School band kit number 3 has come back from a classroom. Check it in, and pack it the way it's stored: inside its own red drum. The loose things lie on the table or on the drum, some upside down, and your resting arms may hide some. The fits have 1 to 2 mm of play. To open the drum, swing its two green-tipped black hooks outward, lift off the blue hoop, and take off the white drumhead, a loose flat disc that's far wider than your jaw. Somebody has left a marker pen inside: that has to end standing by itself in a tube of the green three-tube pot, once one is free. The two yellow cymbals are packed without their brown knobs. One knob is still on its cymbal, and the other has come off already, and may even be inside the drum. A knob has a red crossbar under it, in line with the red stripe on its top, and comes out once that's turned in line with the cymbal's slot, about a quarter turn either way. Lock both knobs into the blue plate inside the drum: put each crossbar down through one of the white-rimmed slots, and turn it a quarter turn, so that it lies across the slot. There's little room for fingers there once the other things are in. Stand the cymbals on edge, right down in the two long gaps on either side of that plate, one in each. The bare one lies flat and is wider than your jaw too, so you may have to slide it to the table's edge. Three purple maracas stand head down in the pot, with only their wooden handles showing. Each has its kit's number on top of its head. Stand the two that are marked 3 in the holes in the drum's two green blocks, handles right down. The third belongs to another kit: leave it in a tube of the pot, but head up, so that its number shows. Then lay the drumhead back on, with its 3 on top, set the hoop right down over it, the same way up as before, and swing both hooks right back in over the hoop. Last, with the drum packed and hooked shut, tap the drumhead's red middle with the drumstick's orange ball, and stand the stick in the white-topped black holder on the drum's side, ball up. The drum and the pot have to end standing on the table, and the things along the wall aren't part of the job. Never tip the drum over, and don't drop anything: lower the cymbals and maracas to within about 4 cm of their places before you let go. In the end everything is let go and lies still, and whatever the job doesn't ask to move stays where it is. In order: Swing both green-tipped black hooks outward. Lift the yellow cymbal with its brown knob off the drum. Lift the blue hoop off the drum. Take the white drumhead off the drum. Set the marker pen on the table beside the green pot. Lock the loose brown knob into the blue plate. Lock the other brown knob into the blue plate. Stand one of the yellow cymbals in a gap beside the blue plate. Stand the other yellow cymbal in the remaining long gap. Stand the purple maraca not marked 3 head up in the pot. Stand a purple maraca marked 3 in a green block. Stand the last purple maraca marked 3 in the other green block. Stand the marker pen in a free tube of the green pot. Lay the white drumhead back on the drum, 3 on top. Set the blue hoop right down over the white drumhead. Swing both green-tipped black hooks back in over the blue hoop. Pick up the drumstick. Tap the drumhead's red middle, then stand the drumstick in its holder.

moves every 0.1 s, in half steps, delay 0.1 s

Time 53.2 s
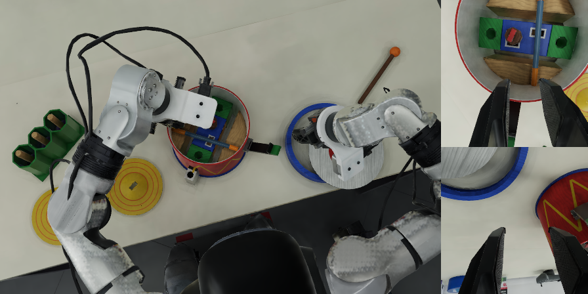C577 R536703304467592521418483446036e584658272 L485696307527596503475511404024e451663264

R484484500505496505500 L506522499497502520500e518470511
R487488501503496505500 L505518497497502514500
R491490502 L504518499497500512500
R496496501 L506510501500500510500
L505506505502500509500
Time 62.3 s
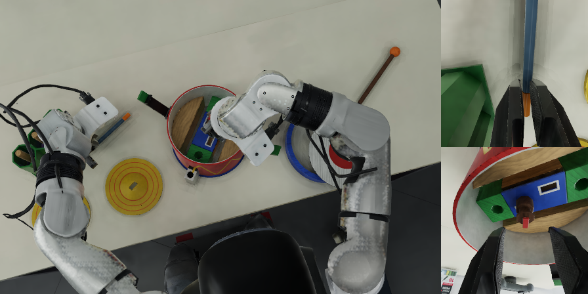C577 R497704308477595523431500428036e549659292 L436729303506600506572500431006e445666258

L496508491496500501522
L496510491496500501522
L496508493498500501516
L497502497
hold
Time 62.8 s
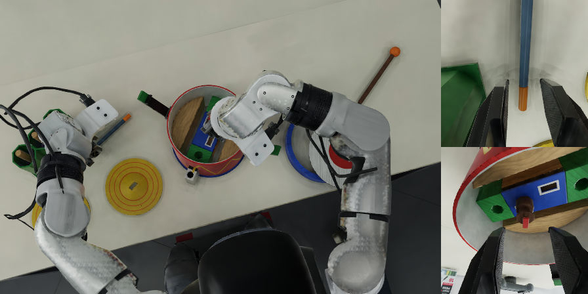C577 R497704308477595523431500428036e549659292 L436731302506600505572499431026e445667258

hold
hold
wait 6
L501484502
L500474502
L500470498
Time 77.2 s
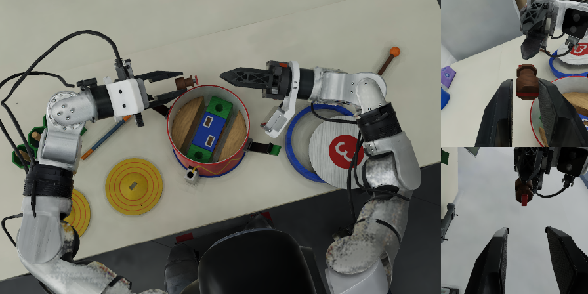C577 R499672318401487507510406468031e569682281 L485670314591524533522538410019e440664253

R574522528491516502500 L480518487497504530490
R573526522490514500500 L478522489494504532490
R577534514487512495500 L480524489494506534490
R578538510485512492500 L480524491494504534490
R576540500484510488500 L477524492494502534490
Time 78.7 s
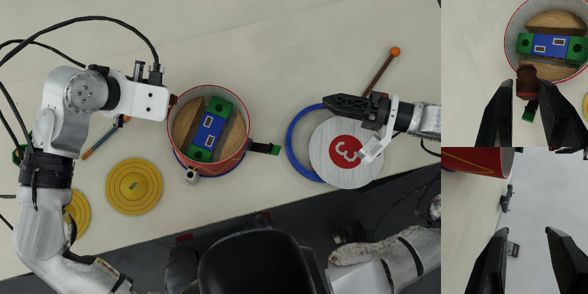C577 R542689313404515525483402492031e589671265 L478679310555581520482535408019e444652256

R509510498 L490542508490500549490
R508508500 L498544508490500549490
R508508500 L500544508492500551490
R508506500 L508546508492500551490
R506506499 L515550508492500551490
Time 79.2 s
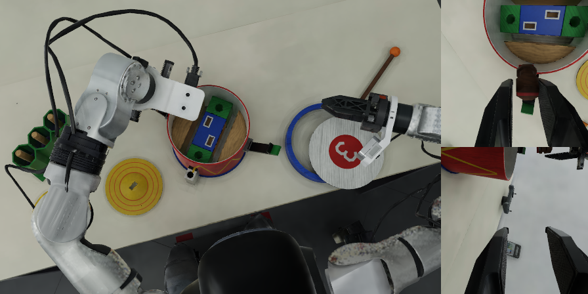C577 R542690313404515525482402493031e589670264 L481686312525596514469522408019e452649261

R504504501 L525554506492498551490
Re500486502 L530552505494498550490
Re500484502 L515536506497496536490
L504530507500494527490
R496500499 L502528507501494523490e540498512
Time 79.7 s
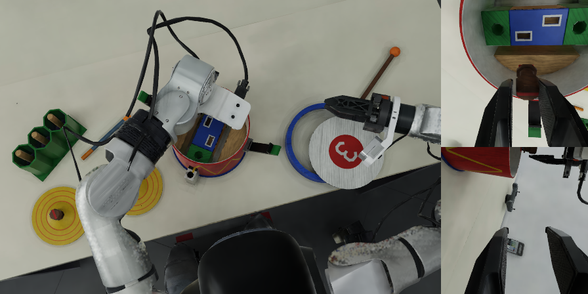C577 R543691313405518526480402495031e589669264 L491697312496600509461506408019e465649269

L509530504499496520490e545500511
L503526505500494518490
L495518505501494513490
L492514506502494511490
L490514508502496509490
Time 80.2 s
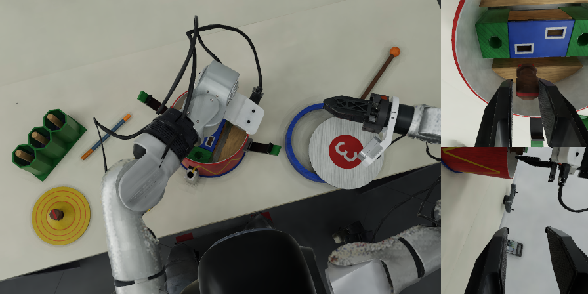C577 R543691313405516526482402494031e589669264 L494702311485599507460500408019e472649271

L492518506502496509490
L490518508502496509490
L490518506502496509490
L490516508502496507490
Re500488502 L486510507502496507490
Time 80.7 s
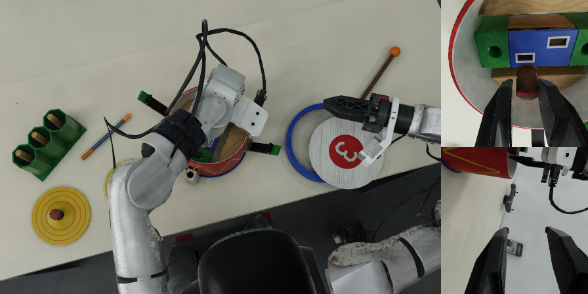C577 R543691313405516526482402494031e589669264 L496705311484599506460499408019e474651271

Re500488502 L486506509502496507490e508496500
L486502509502496507490
L486502507503496505490
L486500507503498505490
L486498507503498505490
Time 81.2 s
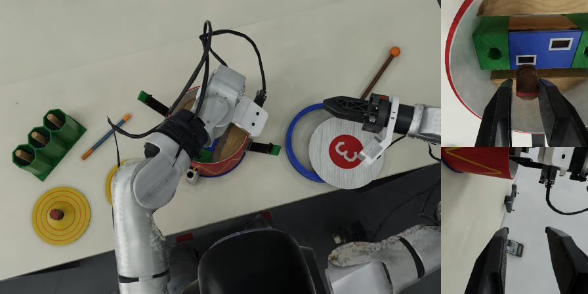C577 R543691313405517525481402494031e589667265 L496707311483598506461499408019e475651271

L488498505503498505490
L493498504
L495498503
hold
hold
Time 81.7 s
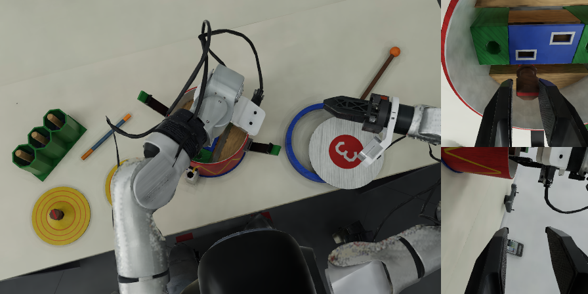C577 R543691313405517526481402495031e589667265 L494706312481598506462499408019e475651271

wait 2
L502502499
L504506499
L505510495
L508514494500498500490
L508516492
L508518494
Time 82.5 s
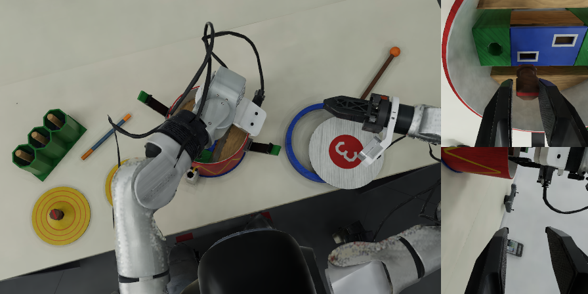C577 R543691313405517526481402494031e589667265 L495707312481598508462500407019e476651271

L506520493
L503520495
L503518495
L503518495
L503516497
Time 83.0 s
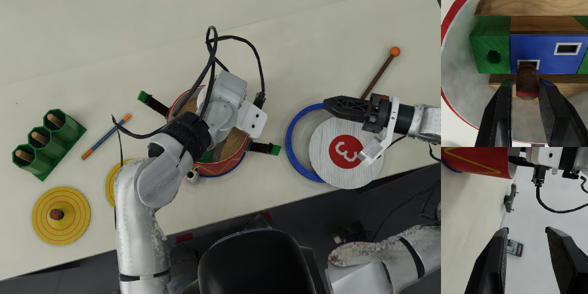C577 R543691313405517526481402494031e589667265 L495710312480598508463500407019e476652272

L501518496
L501518496
L501516496
L501516496
L501516496
L501516496
L501516496
L501516496
L501516496
L501516496
L501516496
L501516496
L501516496
L501516496
L501512496
L501508496
L501502496
L501496496
L501492496
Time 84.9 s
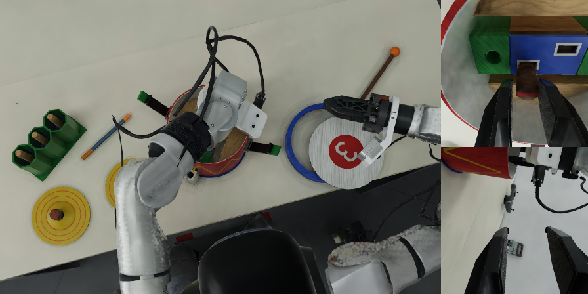C577 R543691313405517526481402494031e589667265 L495710312480598508463500407019e476652272

L503488497
L503494495
L505498495
L505500495
L505500497
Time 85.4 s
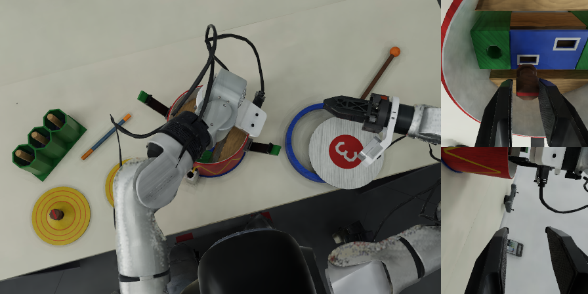C577 R543691313405517526481402494031e589667265 L495708312480598508463500407019e476651271

L505500497
L505500497
L505500497
L502500499
L502500499
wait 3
L500502498
hold
L503504497500498500490
L503504497
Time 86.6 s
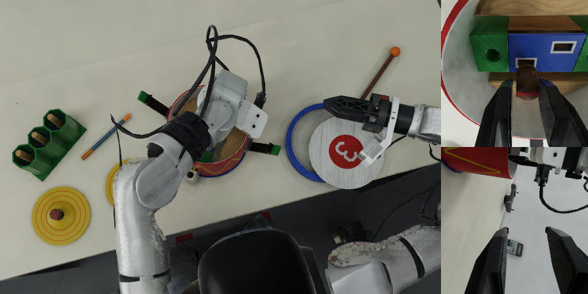C577 R543691313405517526481402494031e589667265 L495708311481598507463499407019e476651271

L503506497500496500490
L505506497
L502508499
L500512500
L496512499
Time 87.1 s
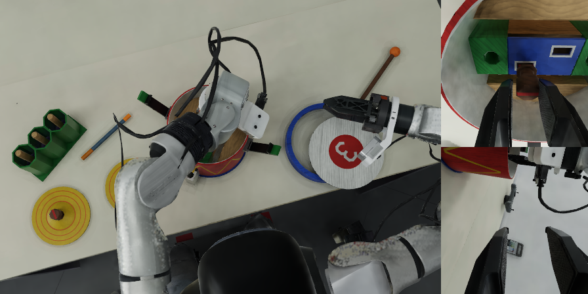C577 R543691313405517526481402494031e589667265 L496709311480598507464500407019e476652272

L494510499
L497506497
L497506495
L499508496
L503508495
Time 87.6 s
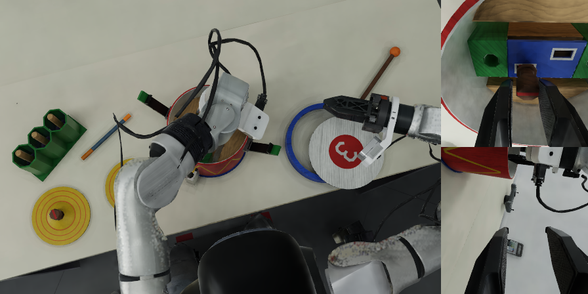C577 R543691313405517526481402494031e589667265 L496710311481598508464500407019e476652272

L505508497
L504508501
L503508503
L499508504
L495508503
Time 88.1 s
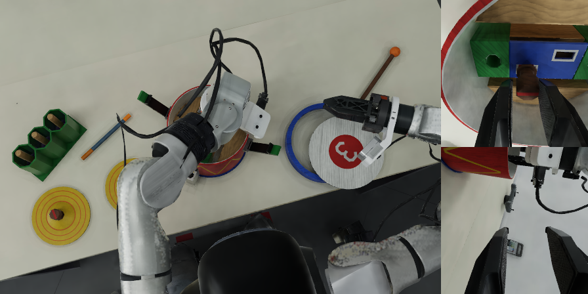C577 R543691313405517526481402494031e589667265 L497710311480598507465500406019e477652272

L492508500
L492512498
L493514496
L495516497
L495518495
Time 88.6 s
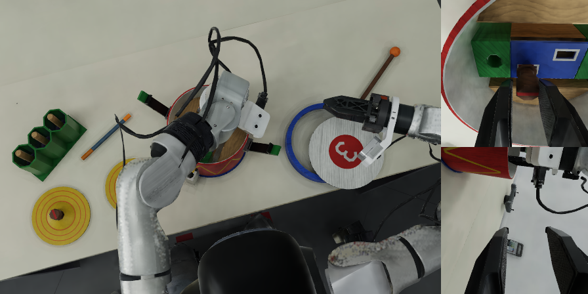C577 R543691313405517526481402494031e589667265 L497710311481598507465500407019e477652272

L495518495
L495518495
L495518495
L495518495
L495518495
L495518495
L495518495
L495518495
L495518495
L495518495
L495518495
L495518495
L495518495
L495512495
L495508495
L495502495
L495496495
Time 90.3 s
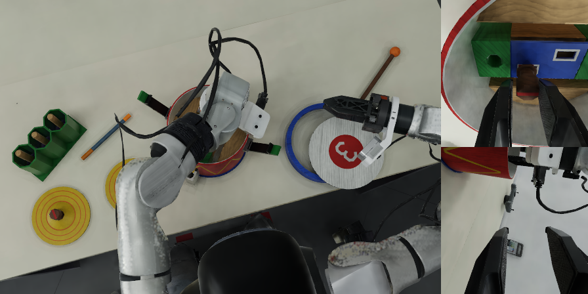C577 R543691313405517526481402494031e589667265 L496710311481598508465501406019e477652272

L495492497
L496488499
L498492500
hold
hold
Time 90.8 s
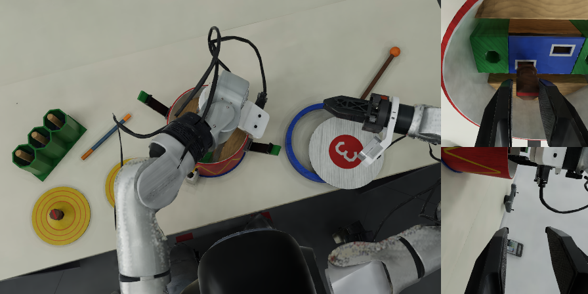C577 R543691313405517526481402494031e589667265 L496708311480598507464500407019e476651271

hold
L498500501
hold
L498502501
L496502501
L498504501
L498508501
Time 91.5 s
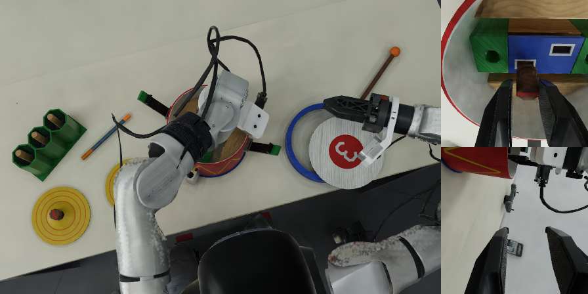C577 R543691313405517526481402494031e589667265 L496708311481598507464500407019e476651271

L498512501
L496514501
L496512501
L494510501
L494508499
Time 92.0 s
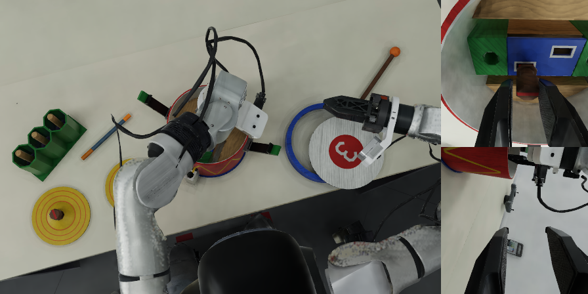C577 R543691313405517526481402494031e589667265 L496710311481598507465500406019e476652272

L497508495
L499506496
L503506497
L504506499
L505504503
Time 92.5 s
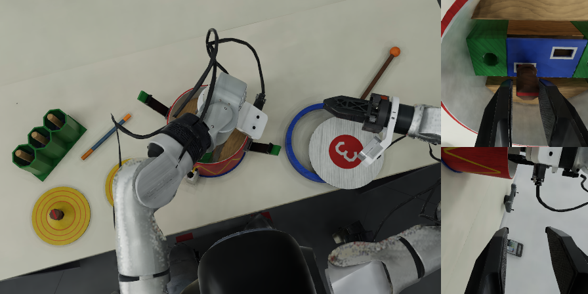C577 R543691313405517526481402494031e589667265 L496710311481598507465500406019e476652272

L503504505
L499506506
L493508502
L491508502
L490510500
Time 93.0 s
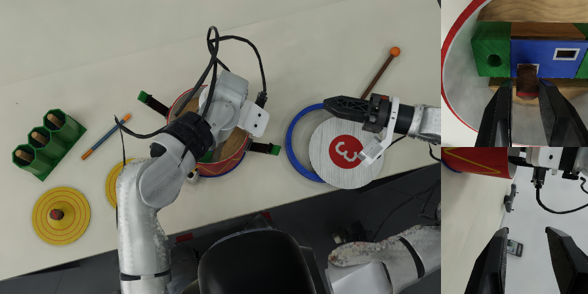C577 R543691313405517526481402494031e589667265 L496710311481598507465500406019e477652272

L490512498
L493514496
L497514497
L497512497
L498508500
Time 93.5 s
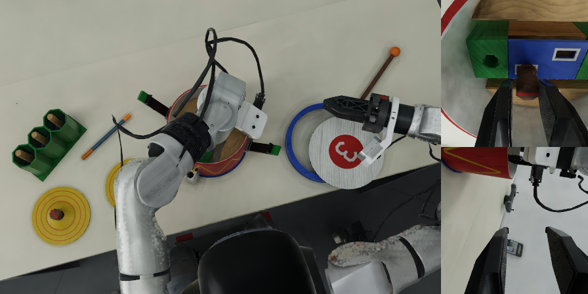C577 R543691313405517526481402494031e589667265 L496711311482598507465500406019e476653272

L498508500
L498506500
L498506500
L498504500
hold
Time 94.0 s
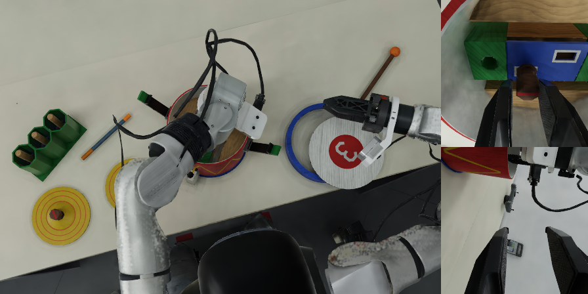C577 R543691313405517526481402494031e589667265 L496712311481598507465499406019e476653272

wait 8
L498502500500512502490
L498502500500522502490
L498504500500534500490
L500504502500540500490
L500504500500546500490
L500504502500548500490
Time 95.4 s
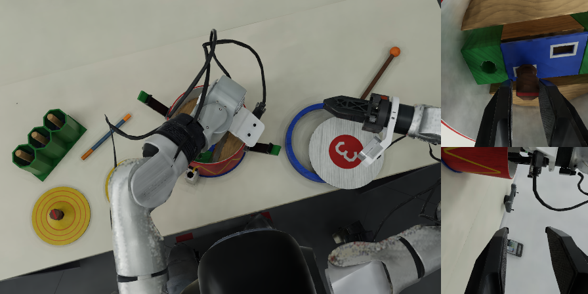C577 R543691313405517526481402494031e589667265 L495712311482598510447499415019e474652271

L500504502500548498490
L500504502500548500490
L500504500500548500490
L500504500500548500490
L500504500498546500490
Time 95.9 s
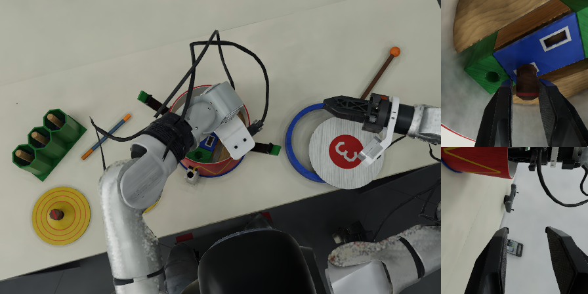C577 R543691313405517526481402494031e589667265 L495712310487598516421499439019e471651271

L500504500498546500490
L498504500499546498490
L499504498499546498490
L499504498498546500490
L499504498498546500490
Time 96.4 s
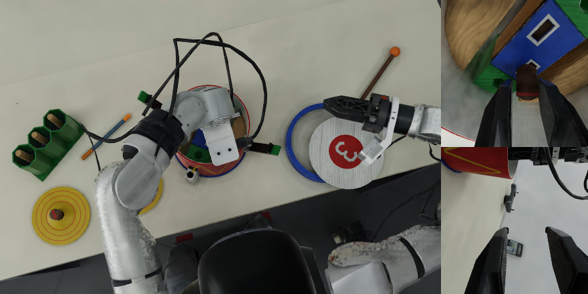C577 R543691313405517526481402494031e589667265 L495712310494598519405500470019e469651271

L499504498498548500490
L499504498498548501490
L499504498500546502490
L499504498500546502490e503512503
L499504498498546501490
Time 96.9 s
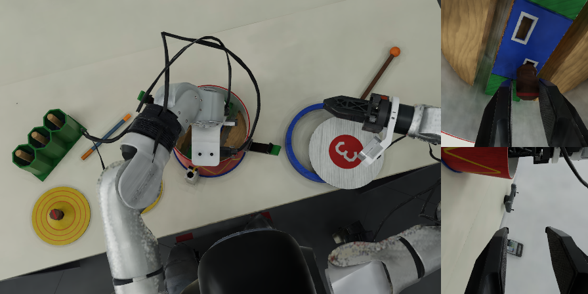C577 R543691313405517526481402494031e589667265 L494712310501598520400500505019e471652271

L500502498498546501490
L499504496498540501490
L499504496498534500490
L499504496498522501490
L499504496500510502490
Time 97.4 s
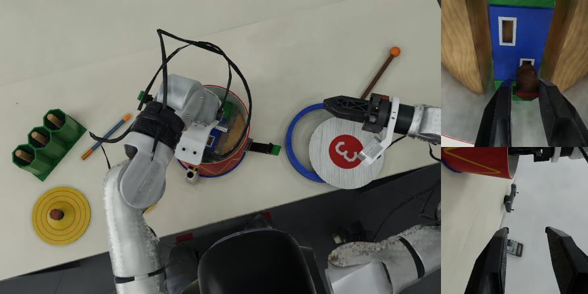C577 R543691313405517526481402494031e589667265 L494712310508598519406501534019e472653271

L501504496
L501504496
L501504496498500500514
L501504496498500500510
L501502496498500500508
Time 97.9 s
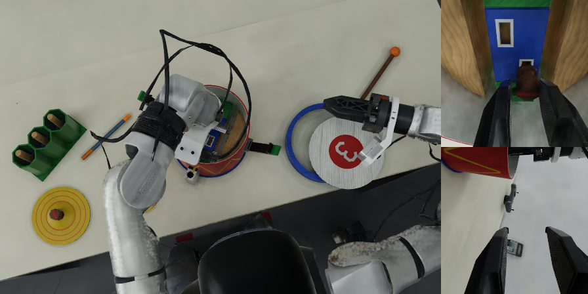C577 R543691313405517526481402494031e589667265 L494712310508598519407500537025e472653271

L502494500
L502494500
L501494502
L501496502
L501496502
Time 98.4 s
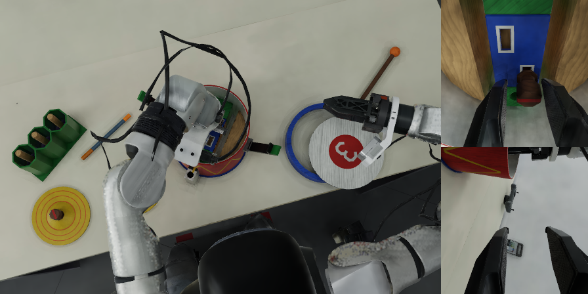C577 R543691313405517526481402494031e589667265 L494713310507598518407500537029e472653271

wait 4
L498482500
L497464497
L482440489500496492509
L470428478499494485509
L450422461499490477505
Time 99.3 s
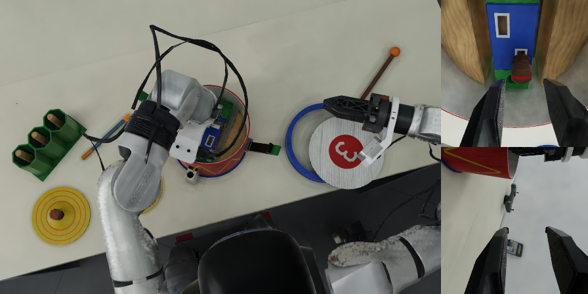C577 R543691313405517526481402494031e589667265 L491704310510597520406502534034e469649269

L443428447498490473500
L440448442498488473500
L450468443497490477500
L455480446497492479500
L453492446496490481500
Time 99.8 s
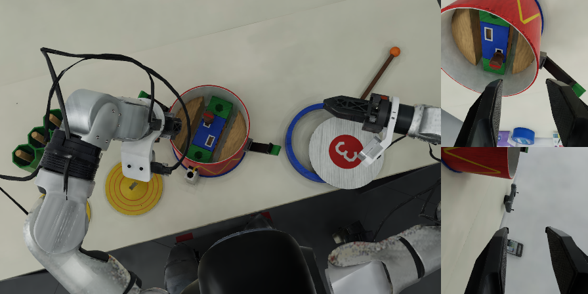C577 R543691313405517526481402494031e589667265 L476691300524594523404519522037e450642256

L451504445494488482500
L445514446493486486500
L447522448492486490500
L444528450491486494500
L446534450491486496500
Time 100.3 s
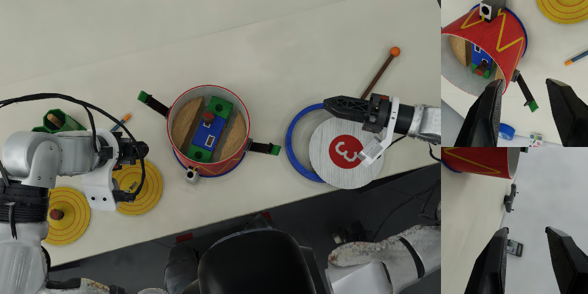C577 R543691313405517526481402494031e589667265 L463691289532592525405531508037e440645243

L467524467494492499500
L466528471496492501500
L458534469493488502500
L442542459493482504500e490508463
L465528473495490505500
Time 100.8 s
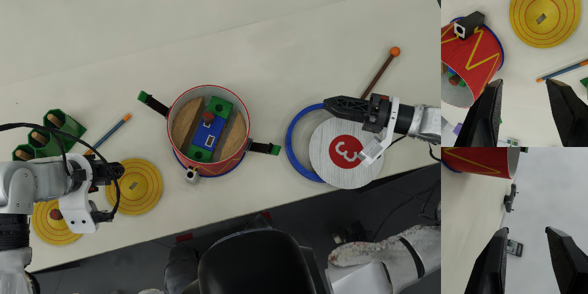C577 R543691313405517526481402494031e589667265 L452697281530592525405532495037e436648235

L461536472492490508500
L454546468489486510500
L439552463489480512500
L435552462490478516500
L437550464489480518500
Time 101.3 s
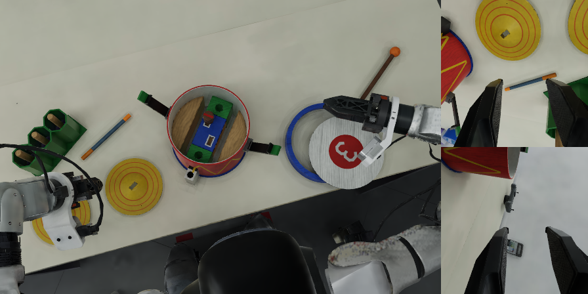C577 R543691313405517526481402494031e589667265 L441704275521595524405526481037e435649229

L440546467491480519500
L443544470491482519500
L449540473491484519500
L456534479492486517500
L463528481494488515500
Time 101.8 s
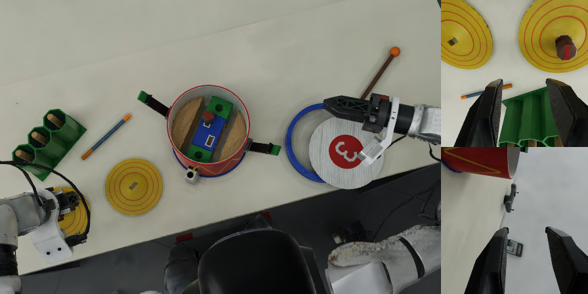C577 R543691313405517526481402494031e589667265 L430712269506597522407513466037e434651225

L475520486495492511500
L480518487496494509500
L484518488494496507500
L484518488494496507500
L484518488494496507500
